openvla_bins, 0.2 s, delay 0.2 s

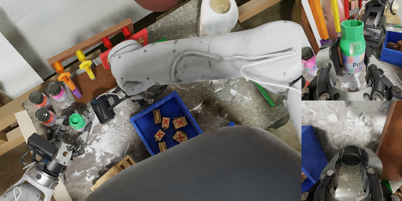R -39 -19 1032, -1 22 98, -49 -85 19, 35. L -173 48 932, 53 -84 10, 85 52 -11, 41. Camera 1022, 0 -21 -98

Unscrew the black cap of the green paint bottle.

128 128 128 128 128 128 109 128 128 128 128 128 128 0
